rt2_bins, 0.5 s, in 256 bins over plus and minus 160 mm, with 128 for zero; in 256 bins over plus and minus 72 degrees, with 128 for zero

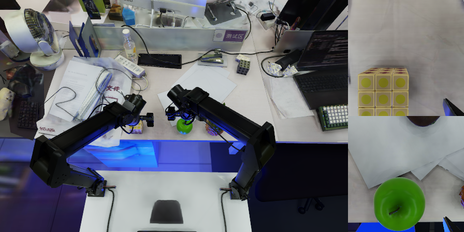R 293 -70 122, 28 0 -96, 0 -100 0, 87. L 285 150 91, 39 -2 -92, -1 -100 1, 87. Camera -111 -12 911, 46 -1 -89, 1 -100 2

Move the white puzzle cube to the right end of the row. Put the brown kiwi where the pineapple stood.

0 178 94 227 126 106 110 0 180 44 142 125 118 77 0
